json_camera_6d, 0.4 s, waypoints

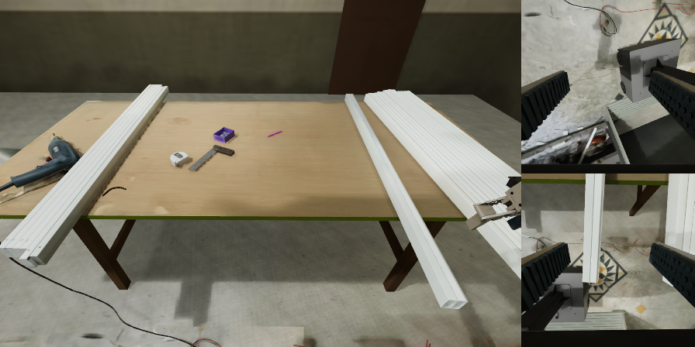R 472 107 511, 0 58 82, 100 0 1, 76. L -579 317 490, 28 80 53, 94 -11 -33, 76. Base. Camera 586, 0 -77 -64
{"right": {"position": [0.472, 0.107, 0.511], "rotation": [-0.007, -0.816, 0.579, 1.000, -0.004, 0.007], "gripper": 0.076}, "left": {"position": [-0.579, 0.317, 0.490], "rotation": [0.202, -0.591, 0.781, 0.939, -0.108, -0.325], "gripper": 0.076}, "base": [0.000, 0.000, 0.000]}

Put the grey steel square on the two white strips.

{"right": {"position": [0.471, 0.107, 0.511], "rotation": [-0.007, -0.816, 0.578, 1.000, -0.004, 0.007], "gripper": 0.076}, "left": {"position": [-0.595, 0.247, 0.473], "rotation": [0.471, -0.678, 0.564, 0.845, 0.162, -0.510], "gripper": 0.076}, "base": [0.000, 0.000, 0.002]}
